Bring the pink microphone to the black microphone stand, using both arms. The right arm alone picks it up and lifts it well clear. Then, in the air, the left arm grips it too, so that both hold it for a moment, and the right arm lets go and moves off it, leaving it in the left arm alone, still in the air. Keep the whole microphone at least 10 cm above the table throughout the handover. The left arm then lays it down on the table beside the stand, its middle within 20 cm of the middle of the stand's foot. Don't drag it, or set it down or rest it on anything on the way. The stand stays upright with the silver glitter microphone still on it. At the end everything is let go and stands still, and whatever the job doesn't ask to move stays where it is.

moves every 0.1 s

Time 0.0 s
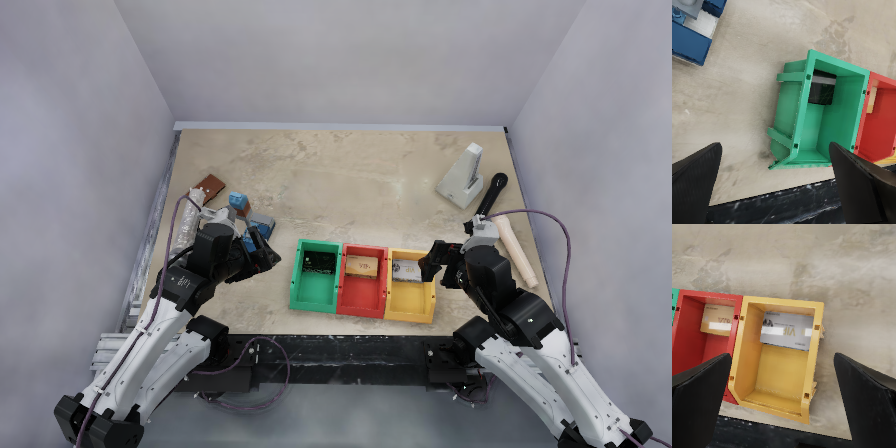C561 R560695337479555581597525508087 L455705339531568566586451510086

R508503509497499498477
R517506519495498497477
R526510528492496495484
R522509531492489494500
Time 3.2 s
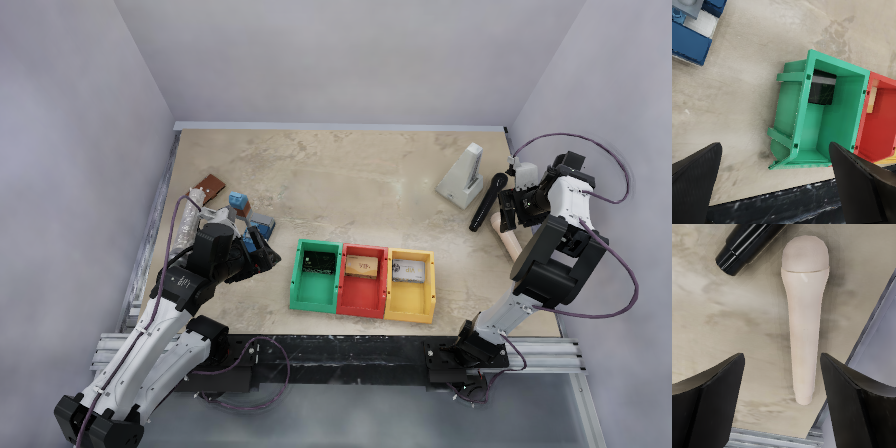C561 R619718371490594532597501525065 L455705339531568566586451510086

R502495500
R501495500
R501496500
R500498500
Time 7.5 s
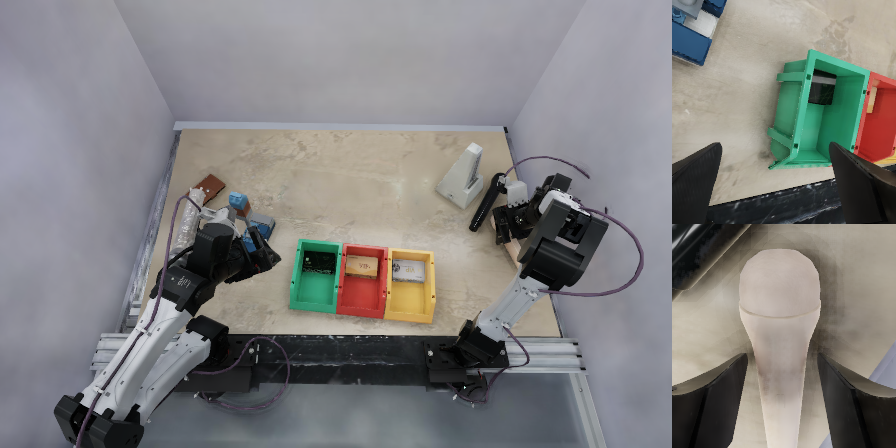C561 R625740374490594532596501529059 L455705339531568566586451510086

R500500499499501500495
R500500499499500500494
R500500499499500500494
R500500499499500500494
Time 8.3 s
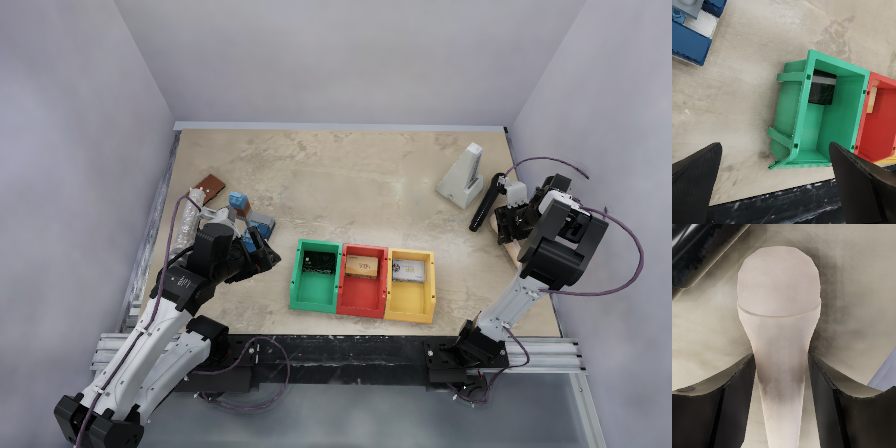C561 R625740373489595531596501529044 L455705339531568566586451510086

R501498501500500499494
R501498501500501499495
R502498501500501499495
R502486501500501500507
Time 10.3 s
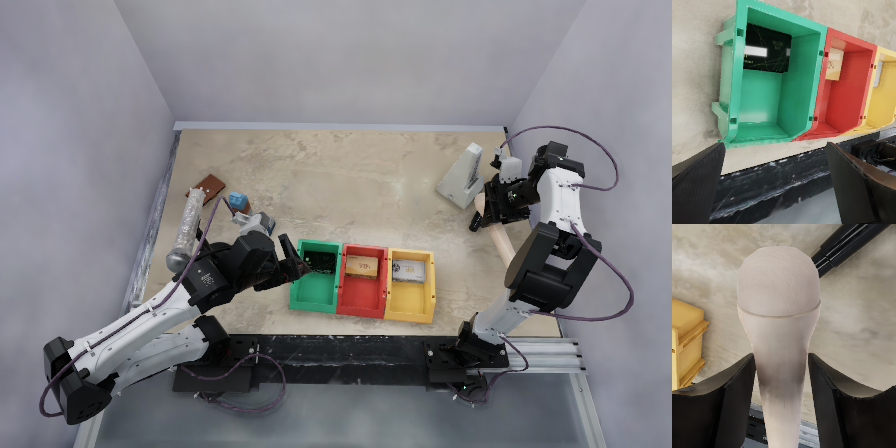C561 R600709369473593527595520523044 L474704332542570557583445506081

R452491490499505514500 L526476509504498491500
R445491488498505516500 L531474508504499491500
R453491490499504514500 L527477507504499491500
R453489491500505514500 L527476508504498491500
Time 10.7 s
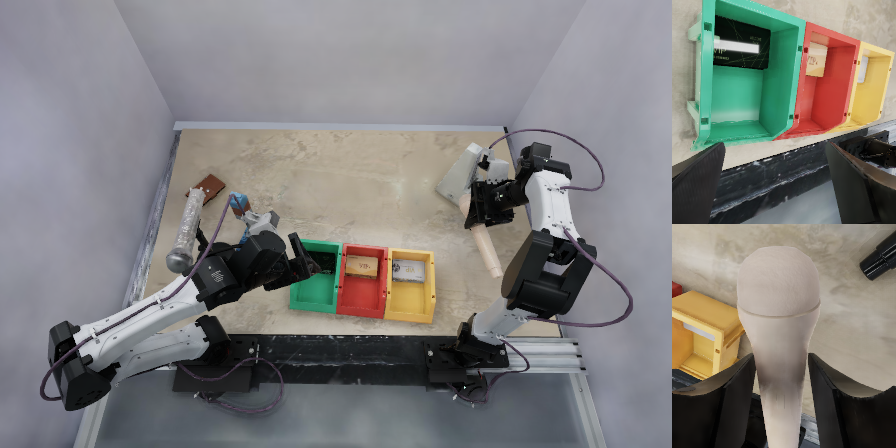C561 R589708367465590526593530520044 L481702332545569556582442505081

R453490490500506515500 L528475508504498491500
R446490489499506516500 L532474507503499491500
R455490494501504514500 L527474508504499491500
R455489496501505514500 L527474508504499490500
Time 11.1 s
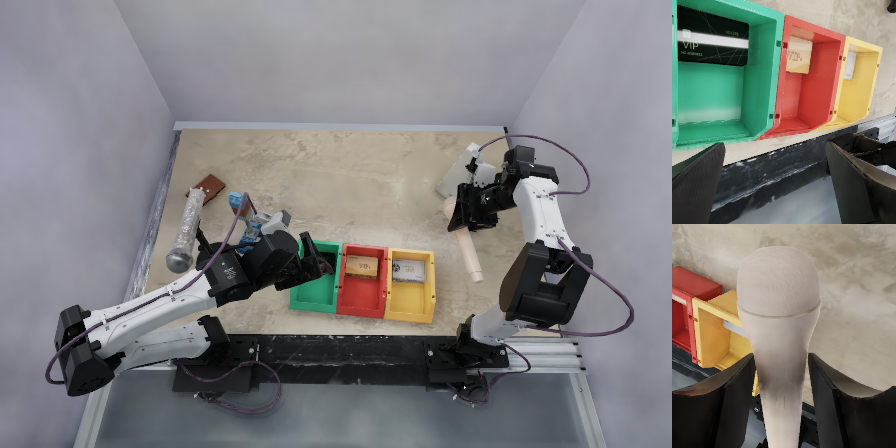C561 R576706364457587525590541515044 L488701331548569554580440505081

R454489496501505515500 L527475508504499490500
R448490494500506516500 L533474507503500490500
R456489495501504514500 L528475507503499491500
R456488496501505514500 L529475508503499490500
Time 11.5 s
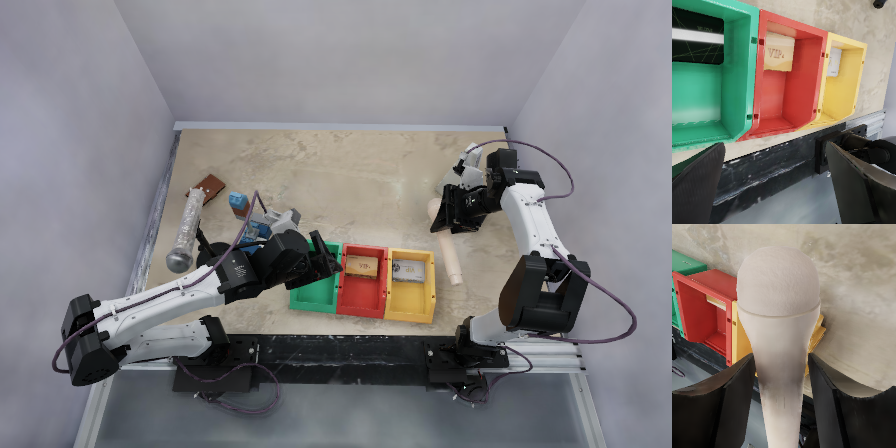C561 R564704362450583525586549511044 L494700331551567553578437504081

R455488497501505515500 L529474507503499490500
R448489494500505517500 L533473507503500490500
R457489495501504515500 L529475507503500491500
R457488497501505515500 L529475507503500490500
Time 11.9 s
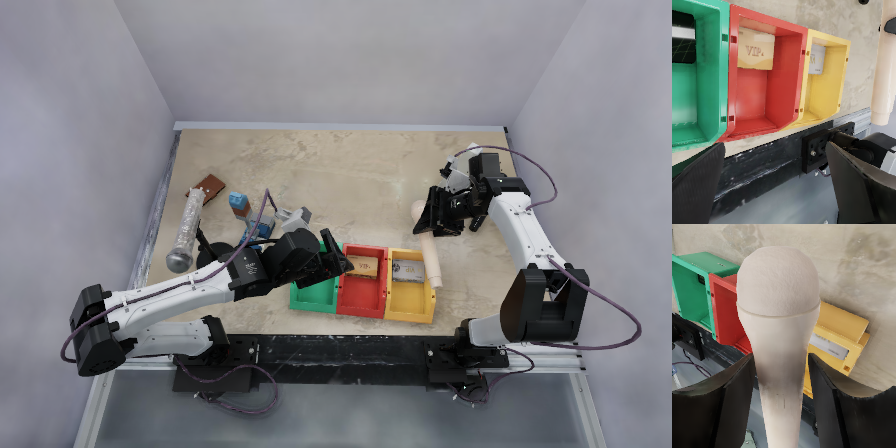C561 R552703359443578525582557507044 L501698331555566552576435504081

R456486498501506516500 L530475507503500490500
R450487496501505516500 L533474506502501489500
R457487496501504515500 L530474506503501490500
R462486499501504514500 L527474506502500490500
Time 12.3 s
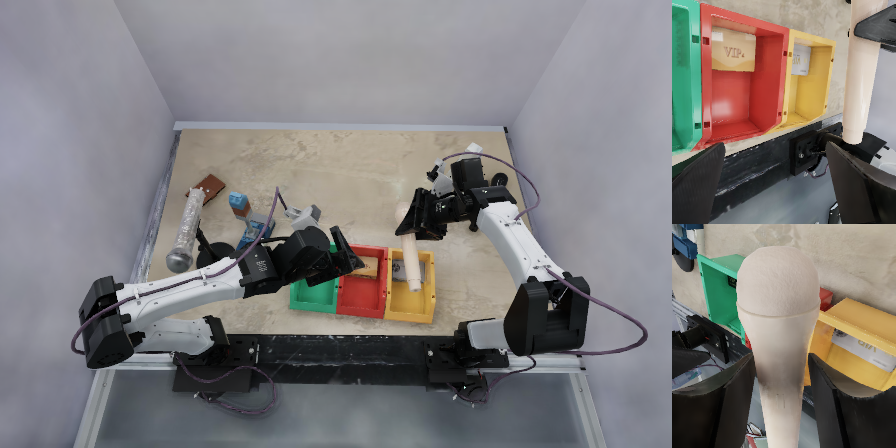C561 R541701357437573526577564503044 L507697332557564551573432503081

R468487501502504513500 L525475504502501491500
R470489500502503512500 L524476504502501491500
R472489498502502511500 L522478503502501491500
R476489499502501511500 L520479502502501492500
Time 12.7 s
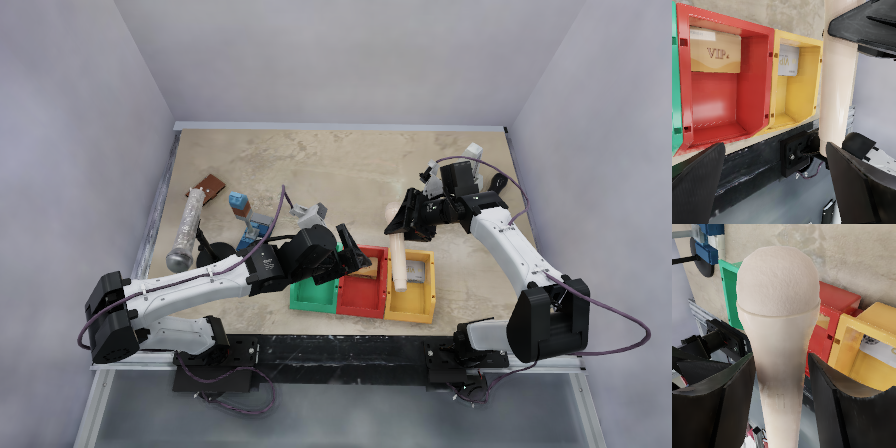C561 R535701357434570527573569499044 L510695332559563551572430503081

R479489500503501510500 L519479502502501492500
R482490499503501509500 L518478502502501492500
R482491498503500508500 L517479503502501493500
R483490498503500508500 L517479503502501493500
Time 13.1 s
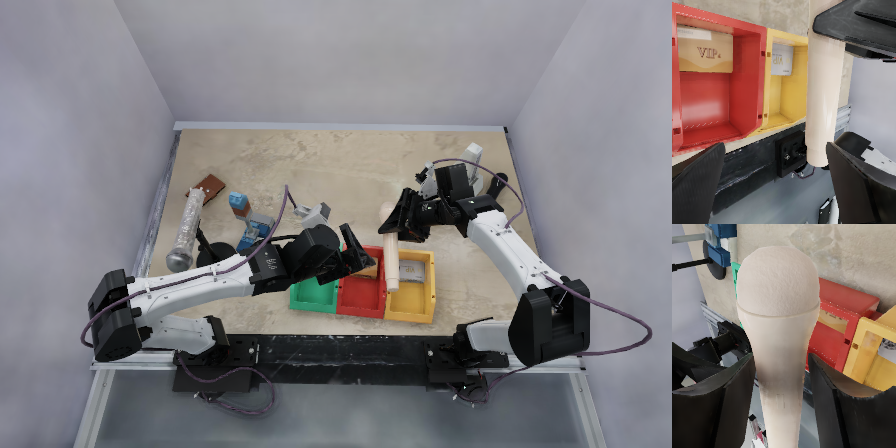C561 R530700357432567528569572497044 L513694332560562551570429503081

R483491498503500508500 L517479503502501493500
R487492499503499507500 L515481502501501493500
R490492499504499506500 L513481501501501493500
R492492500504499505500 L512481501502501493500
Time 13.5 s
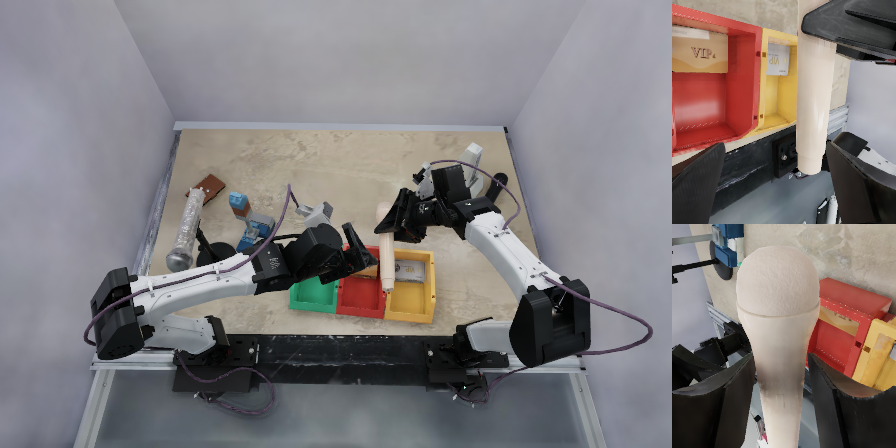C561 R528699356430566528568573496044 L514694333561561550570429503081

R493492499504499505500 L512481502502501494500
R493493499504498505500 L511482502502501494500
R493493498504498504500 L511482502502501494500
R494494499504498504500 L509484501502500495500
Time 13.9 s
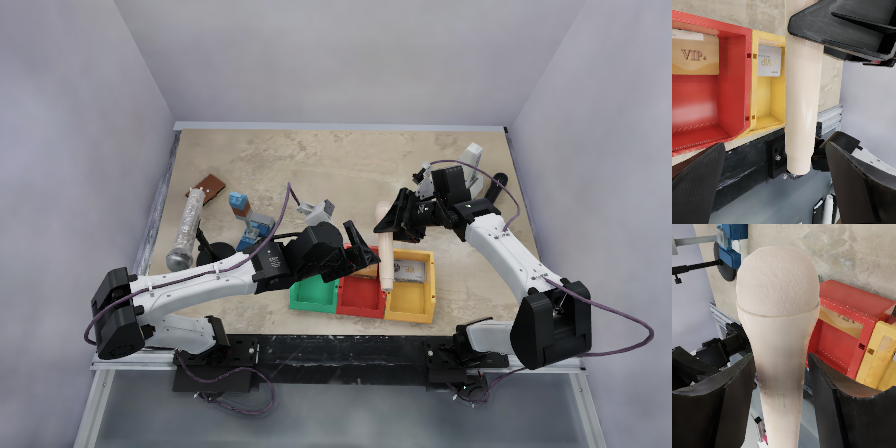C561 R528699356429564529567575498044 L516691333563559551568426502081

R495495499502498503500 L507490501501500496500
R497497500 L503496500
hold
L499502501
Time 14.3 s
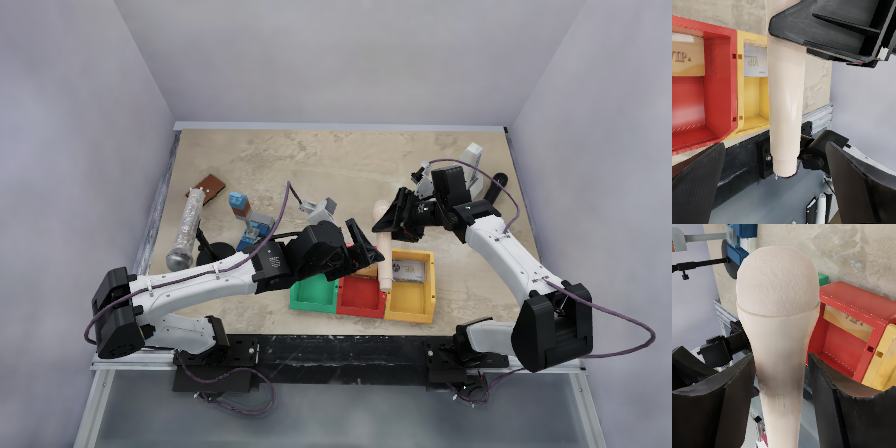C561 R526697356427562530565576500044 L517689333565557551565424501081

L499502501
L499502501
L499502501
L499502500
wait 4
L510505506500501501500
L518509511500502501500
L524510514501503500500
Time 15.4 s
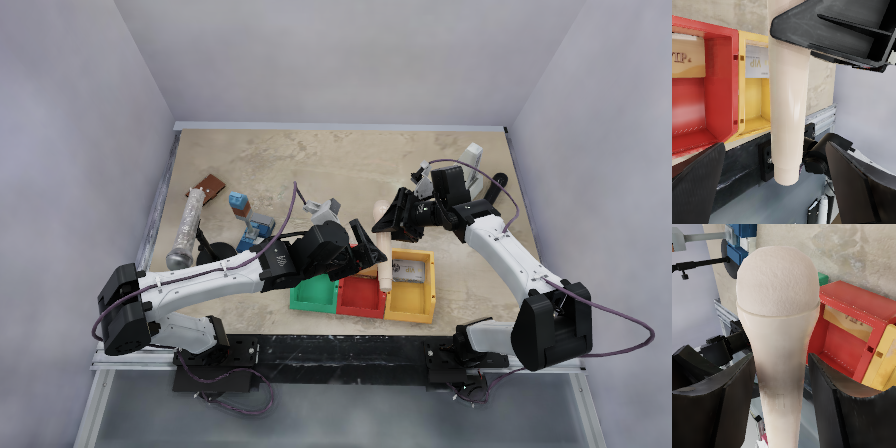C561 R526698356427562529565576500044 L520693334564559550567426502081

L519503510501504499500
L516496511503503497500
L514492512503502497500
L514495512504502497500
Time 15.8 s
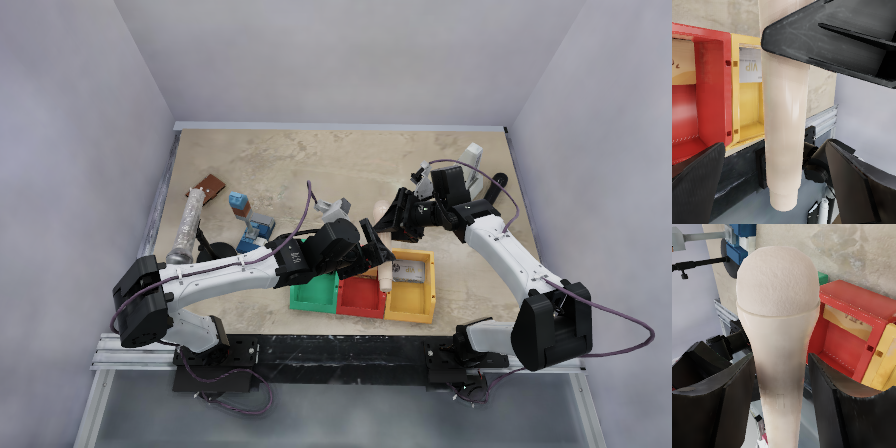C561 R526698356427562529565576499044 L525695336565559548567425501081

L512499511503502499500
L509500510503502499500
L508498510503502499500
L509496510503502498500
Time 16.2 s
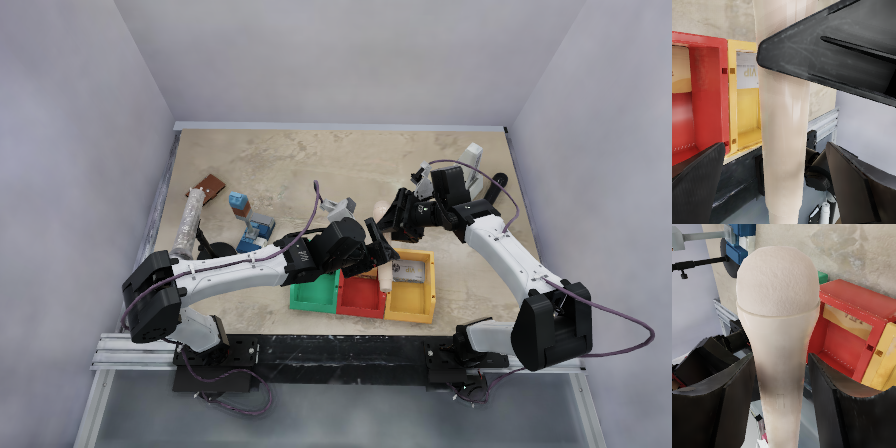C561 R526698356427562529565576499044 L528697337565559548567426501081

L509496510503502498500
L508496509503501499500
L506495507503501499500
L503494506503501499500
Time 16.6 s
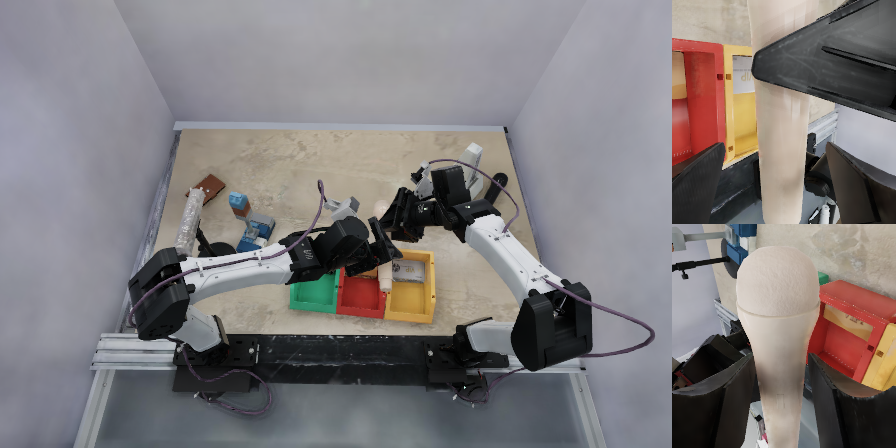C561 R526697356427562529565576499044 L529698339565559548567425501081

L502492505503501499500
L501493505
L501493504502501499460
L501493505502501499460
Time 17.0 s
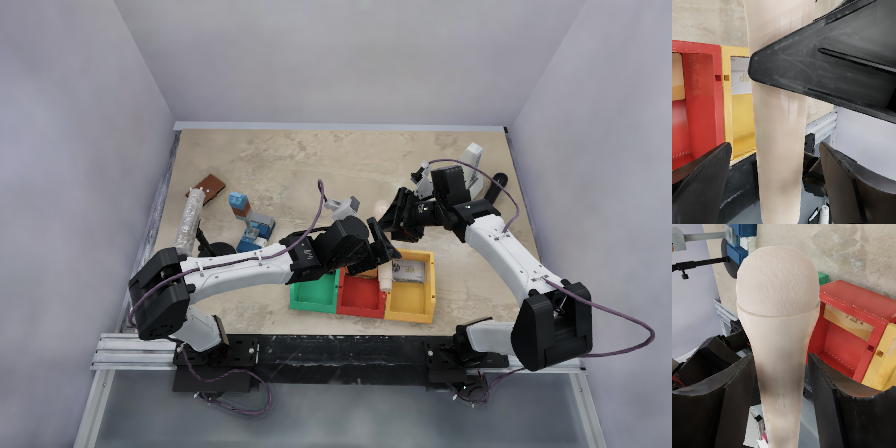C561 R526697356427562529565576499044 L530698339566558548566425500057

L501494504502501500460
L500496503502501500460
L500499501501501500462
L500500501501501500462
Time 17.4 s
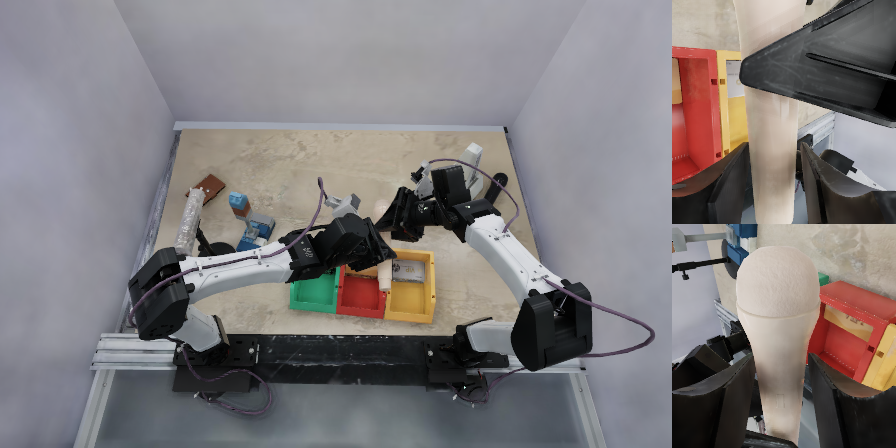C561 R526697356427562529565576499044 L530697340566557549566425499039

L500500501501500500462
hold
hold
hold
hold
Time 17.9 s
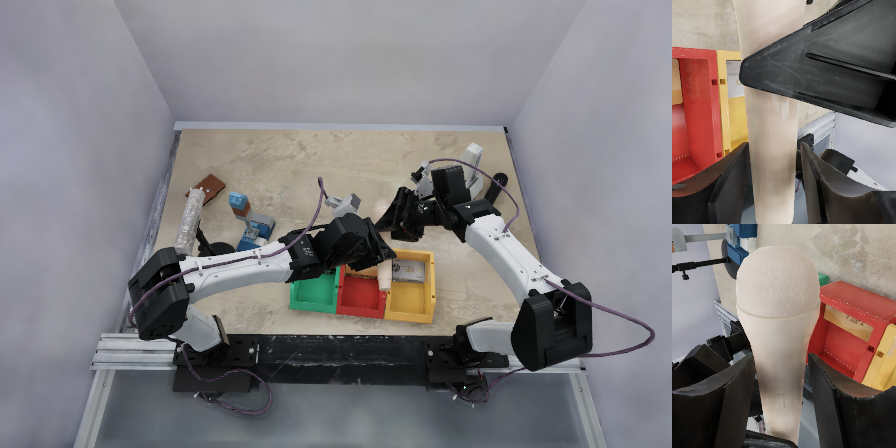C561 R526697356427562529565576500044 L530697340566557548566425499039

R500501499500500500514 L500499501500500500507
R500501499500500500512
R500501500500500500510
hold
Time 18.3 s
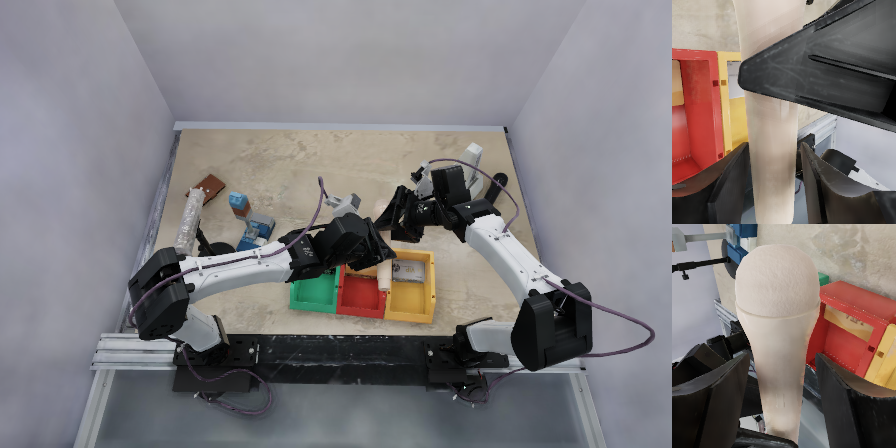C561 R526697356427562529565576500056 L530697340566557548566425498039

hold
hold
R510493496500500500516
R519485492500500500516
R527479489500500500512
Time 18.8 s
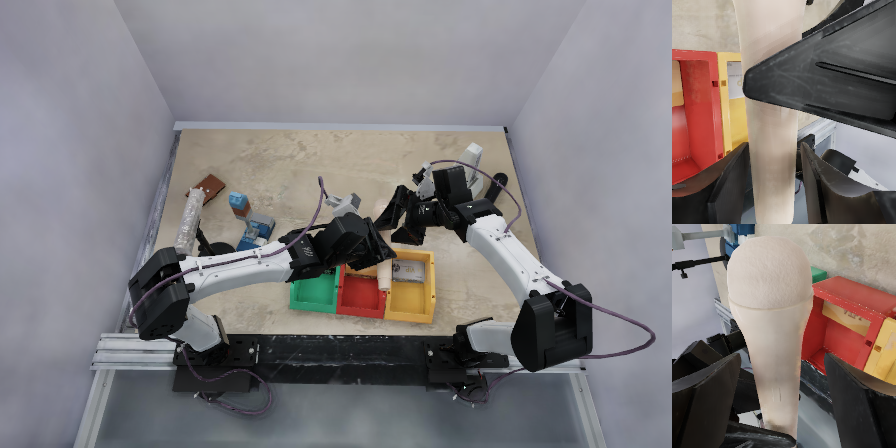C561 R529697355428563529565576497071 L530697340566557548566425498039

R531472487
R529473486503498499500 L486503496501501504500
R528479484502496498500 L471506494502503509500
R523486485501496498500 L457509491503505513500
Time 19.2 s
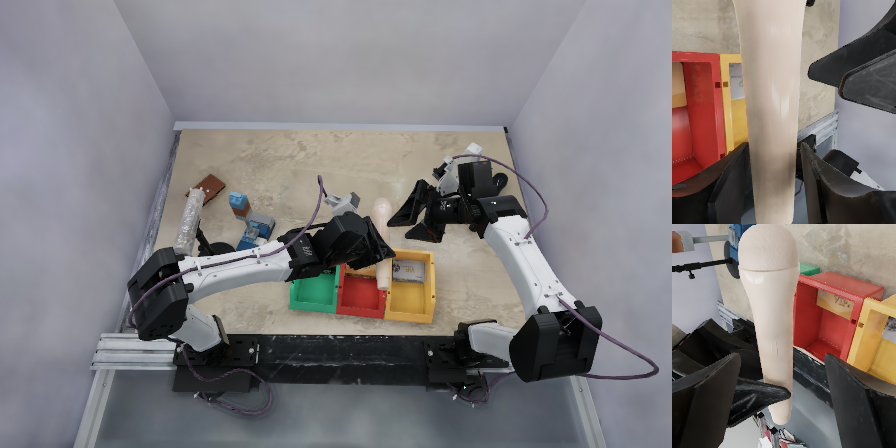C561 R537690354429563532565576498072 L529697340566557549567426497039

R520491486500496498500 L445512488504507517500
R516493488501496498500 L439518484503508519500
R512493490501496498500 L451522483502508518500
R511492492502496498500 L450528482501508520500
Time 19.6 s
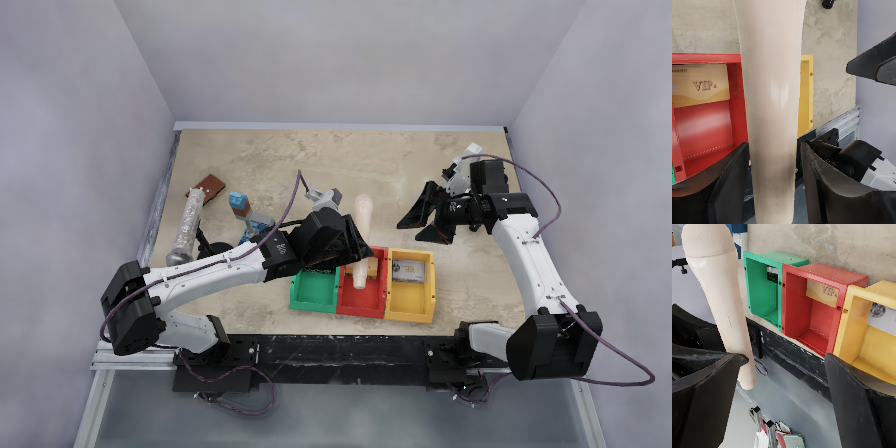C561 R542689352431565531568573497072 L515694340562561550574433490039

R511492493502497499500 L449530482501509521500
R512493494502497499500 L442530482501509522500
R510495495502498499500 L450525484500508519500
R508495495502497499500 L450524484500508519500
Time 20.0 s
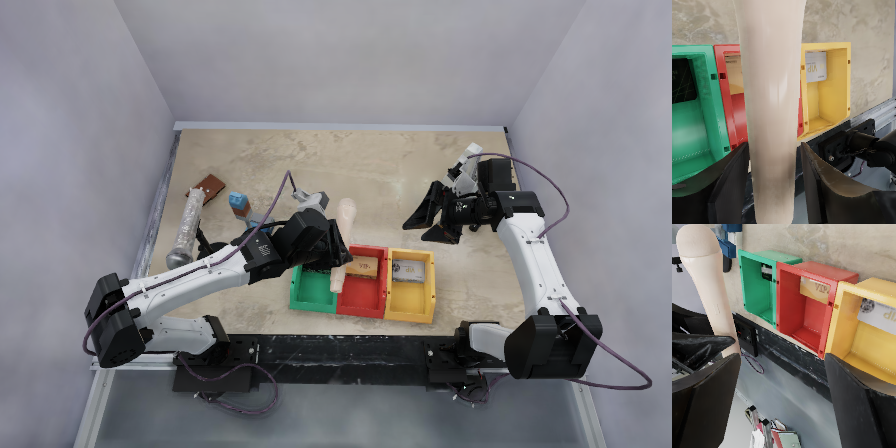C561 R545688352432566531569572498072 L504696339556566550581443485039

R508495495502497499500 L449526483500509520500
R509495496502498499500 L442530483500510522500
R508495497 L449528483499509520500
R506496497 L449526483500509520500
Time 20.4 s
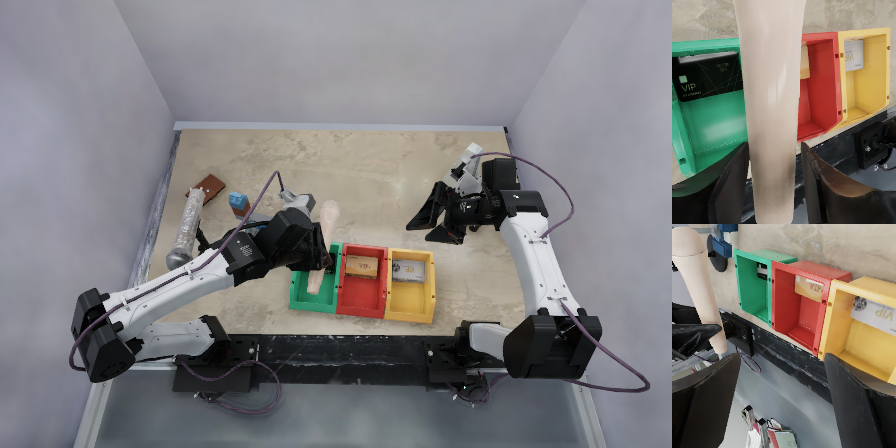C561 R548688351433567532570571499072 L491698338549571550587455479039

R505495497501498499500 L449527482500510520500
R505495497 L442530482500510522500
R504495498 L450527483499508519500
R504497498 L450526483498509520500
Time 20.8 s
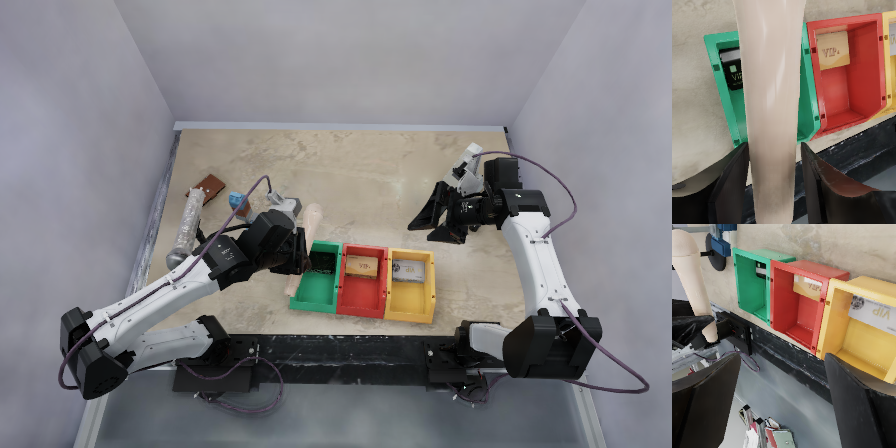C561 R548687351433567532571570500072 L479700337542575551591467473039

R503498498 L450527484498509520500
R503498498 L443529484498509522500
R502498498 L451527483497509519500
R502498499 L454530482497510519500
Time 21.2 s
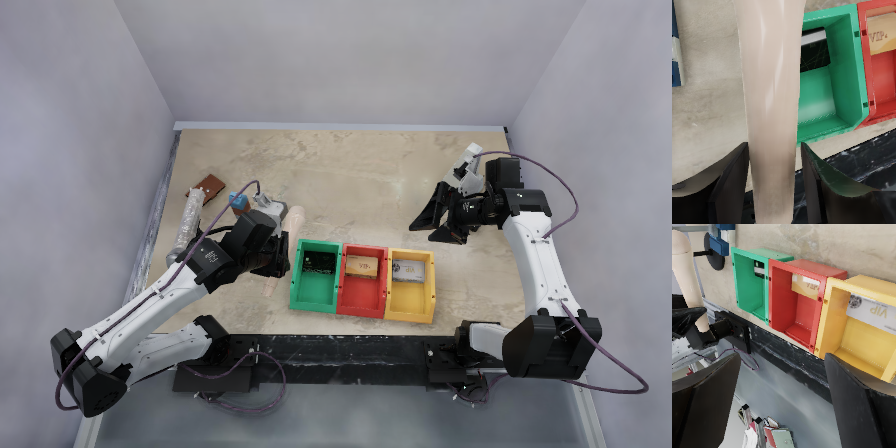C561 R549687351434568532571570500072 L467702337534578553593481469039

R500498499 L455535483497510519500
L450541484497510520500
L461535484496509516500
L472540485496508513500
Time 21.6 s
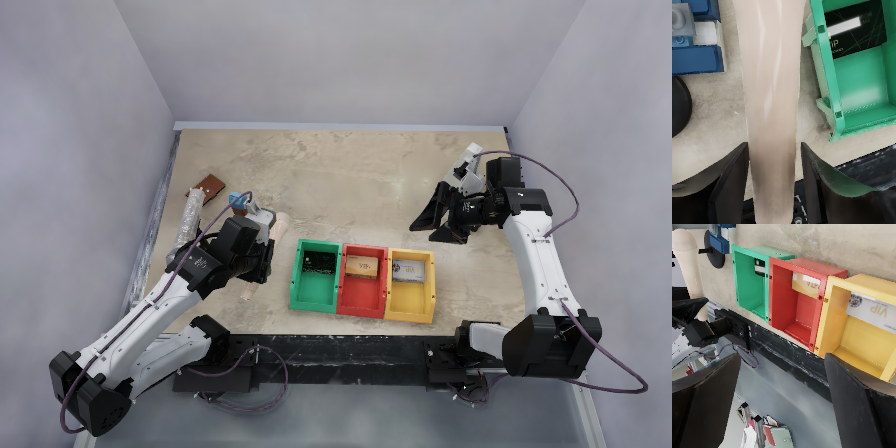C561 R549687351433568531571570501072 L456707337526580554594493466039

L483548485495508510500
L484558487495507509500
L488547490497505506500
L494541495499504503500
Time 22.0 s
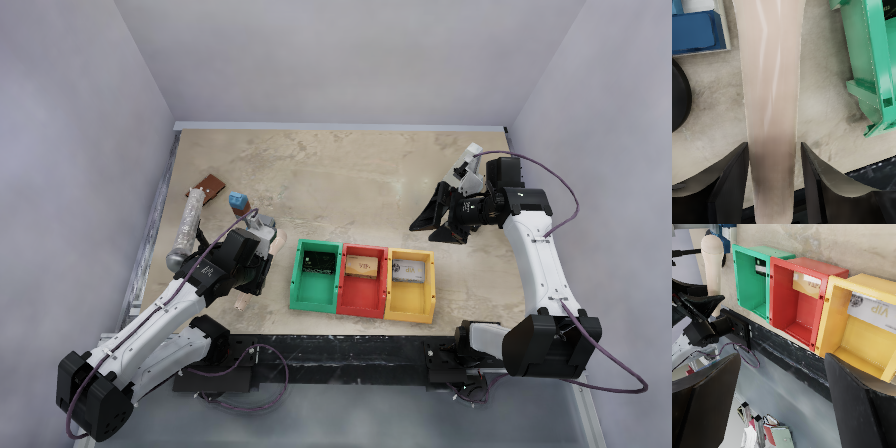C561 R549687351433567531571570501072 L451721334520585549592500462039

L499537498501504500500
L500540497500503500500
L499538495
L500532496
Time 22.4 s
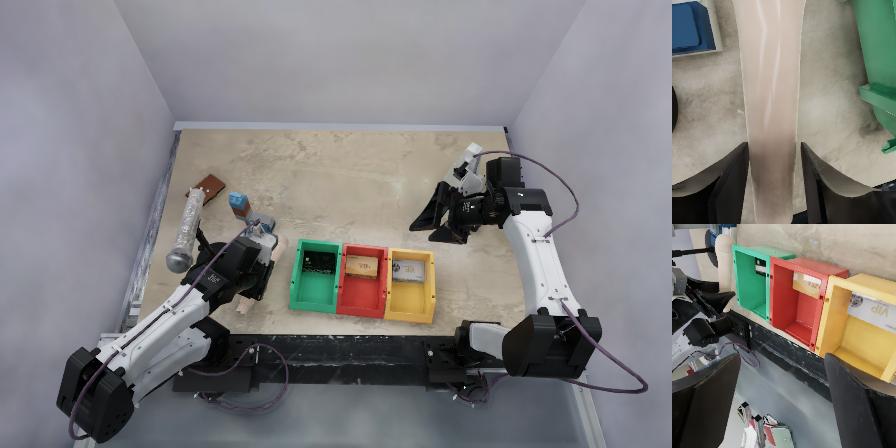C561 R549687351433567531571570501072 L450730334521584551592500461039

L501523497
L500522495
L499522493498502501500
L498523492497502501500
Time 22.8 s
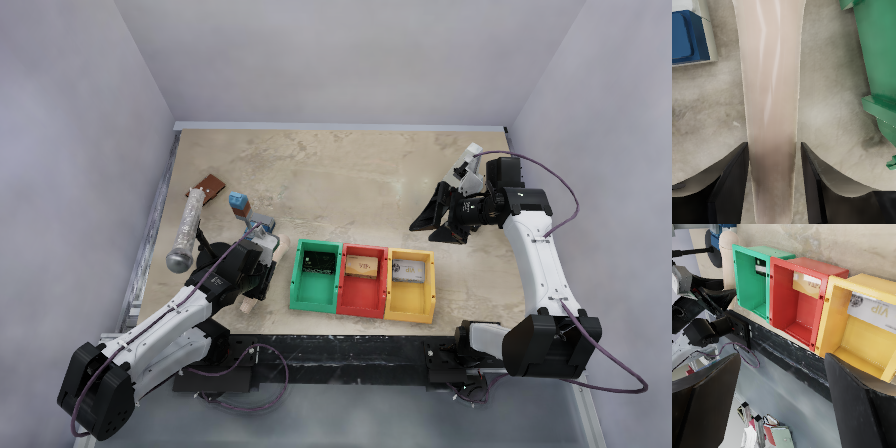C561 R549687351433567531571570501072 L451733336522582552592500461039

L497523491497502502500
L497523491497502501500
L496522490497502501500
L497521490497502501500
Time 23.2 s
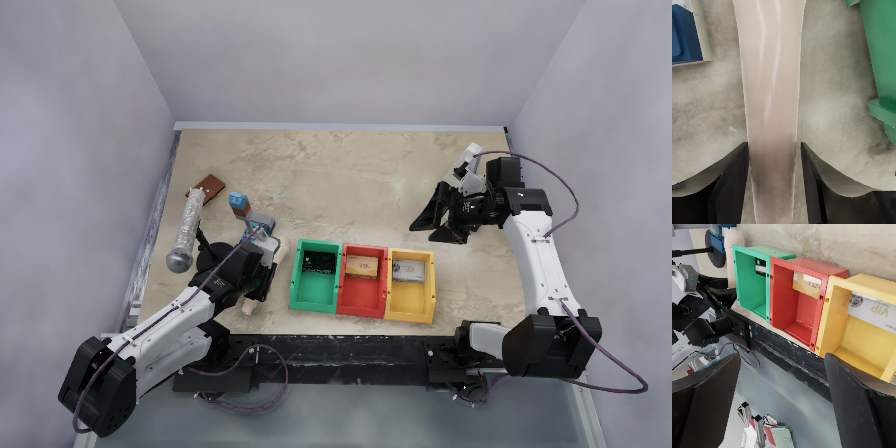C561 R549687351433567531571571501072 L451736336522582553592500461039

L496517490497502502500
L497515490497502502500
L496514489496502502500
L496514488496503502500
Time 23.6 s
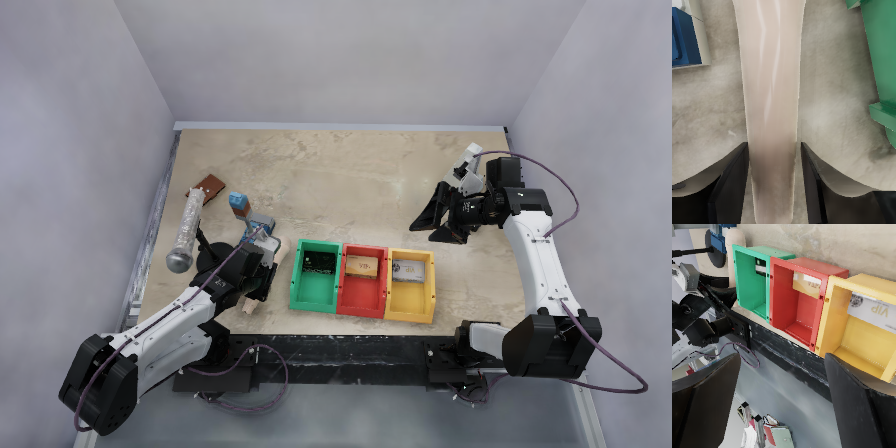C561 R549687351433567531571571501072 L452737336523582553592500461039

L496514488496503502500
L496514488496503502500
L496512489496502502500
L498507492497501501500
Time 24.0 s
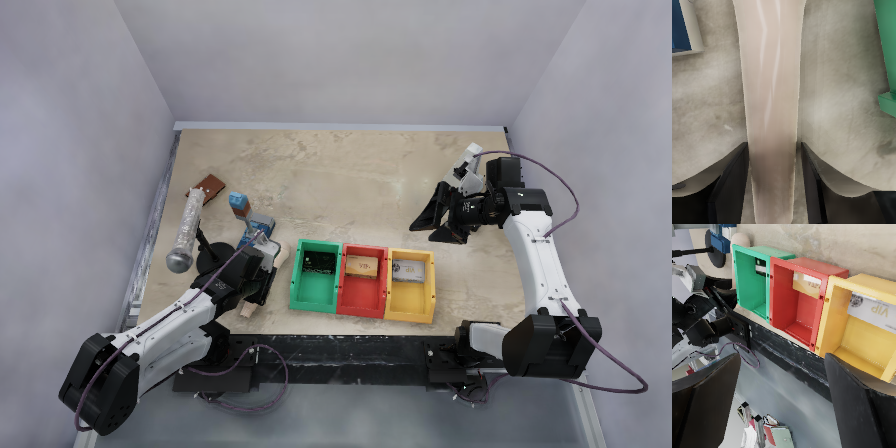C561 R549687351433567531571571501072 L451739334522583551592500460039

L499503496
L500502497
L500502497
L500502497
L500502497
L499502497
L499502497
L499502497
L499502497
L499502497
L499502497
L499502497499501500520
L499502498499500500520
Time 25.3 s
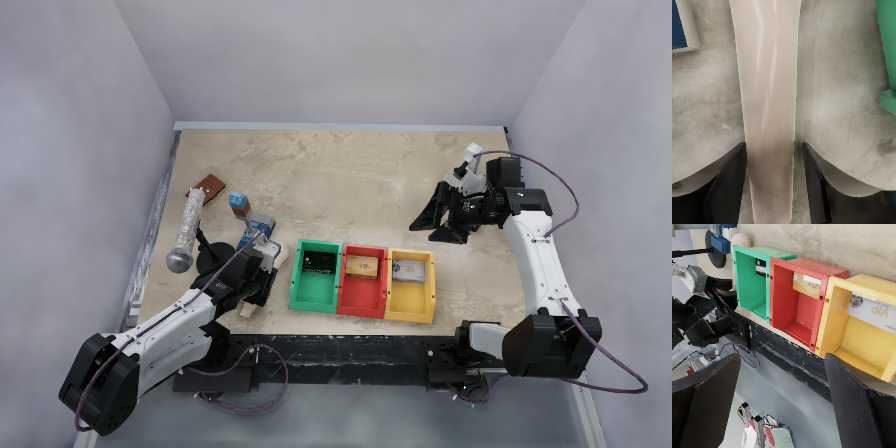C561 R549687351433567531571571501072 L451740334523583550591500459050

L499501499499500500516
hold
hold
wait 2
L499491500500500501506
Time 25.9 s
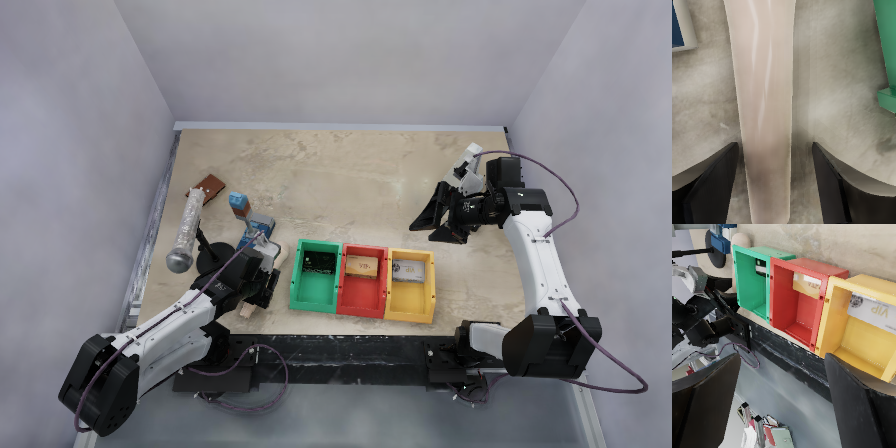C561 R549687351433567531571571501072 L451740333523583550591499459059

L499482500500500501506
L499464500500500501505
L500447502
L503434506503500499500
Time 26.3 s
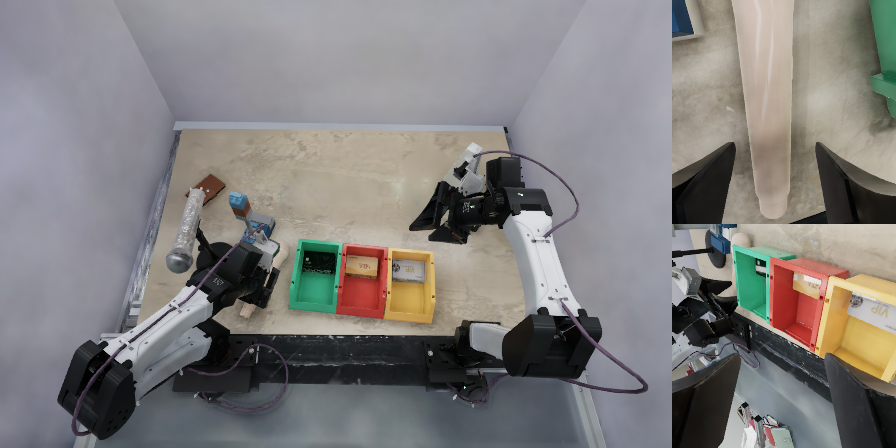C561 R549687351433567531571571501072 L450733332521586547591500459064

L502431506503500499500
L499453500
L497474497
L496490496
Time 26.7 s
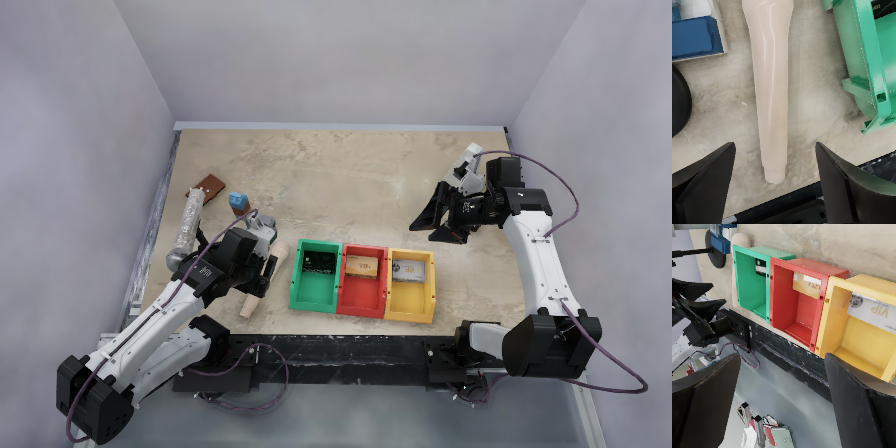C561 R549687351433567531571571501072 L451720333522585548591499459064

L498492499
L501490504503499499500
L502489506505499499500
L503488507505499498500
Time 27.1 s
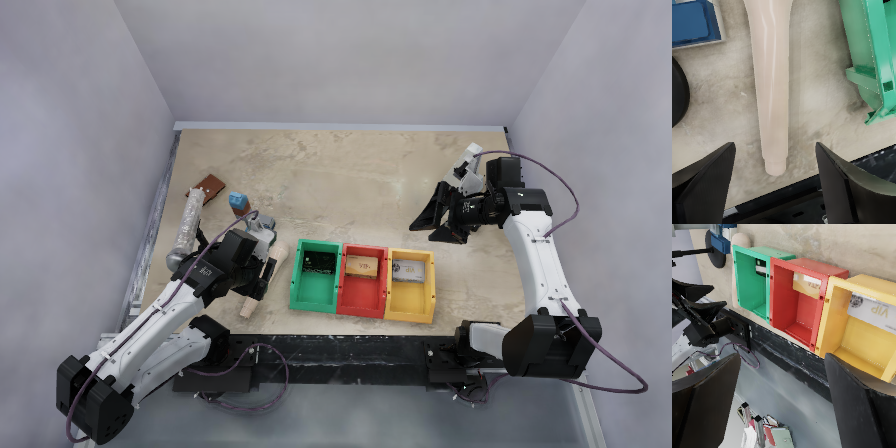C561 R549687351433567531571571501072 L450720332521586546591499459064

L503490507505499498500
L501493506503499499500
L500497504
L500498503
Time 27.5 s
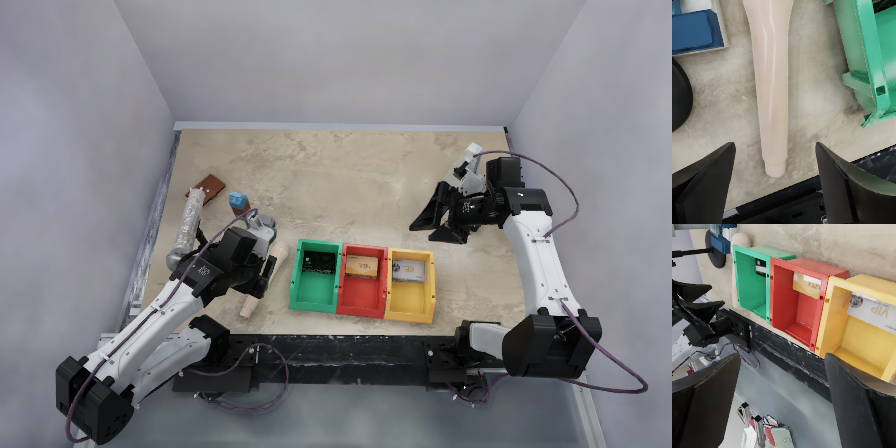C561 R549687351433567531571571501072 L450719333522585548591499459064

L500498502
L501499502
L500499502
hold
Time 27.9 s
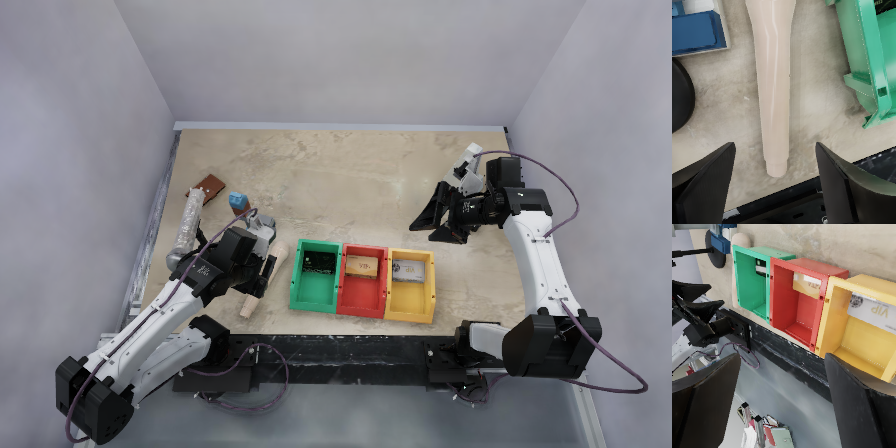C561 R549687351433567531571571501072 L450718333522585548591500459064

hold
hold
hold
hold
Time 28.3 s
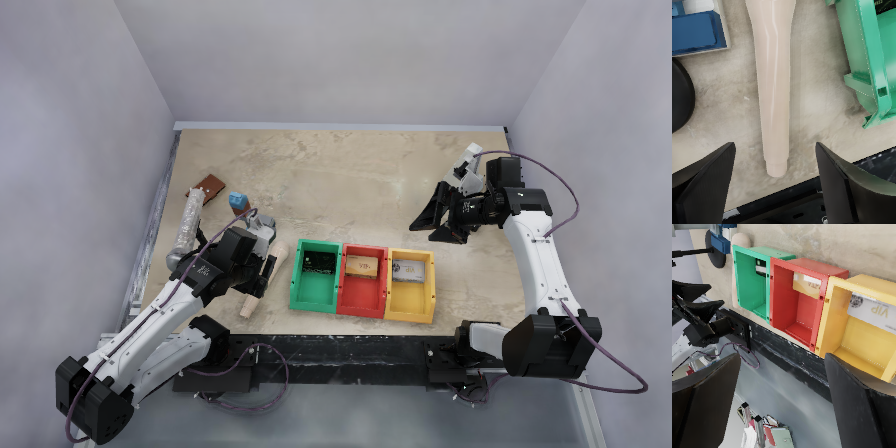C561 R549687351433567531571571501072 L450718333522585548591500459064

hold
hold
hold
hold
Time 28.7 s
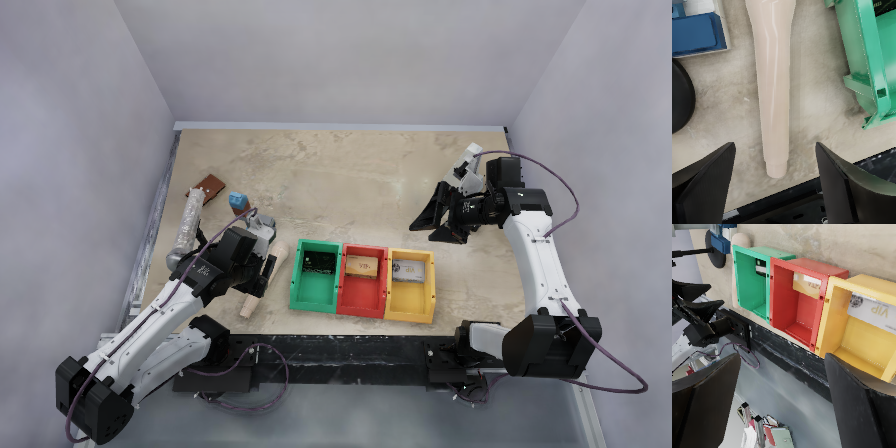C561 R549687351433567531571571501072 L450718333522585548591500459064

hold
hold
hold
hold
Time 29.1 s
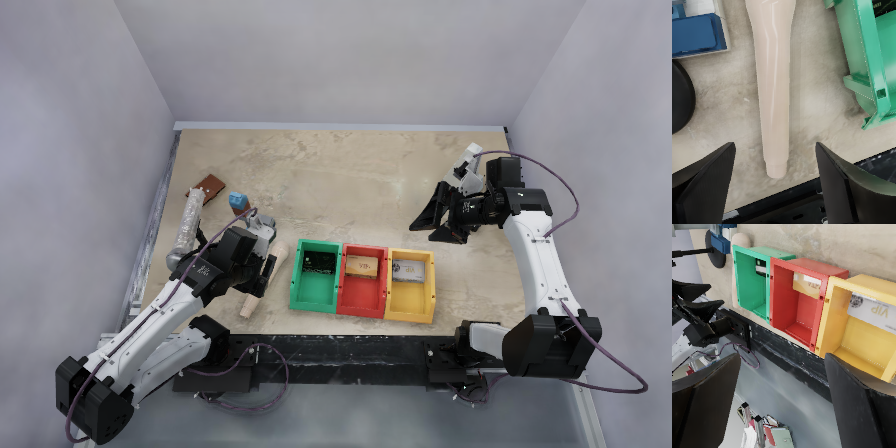C561 R549687351433567531571571501072 L450718333522585548591500459064

done
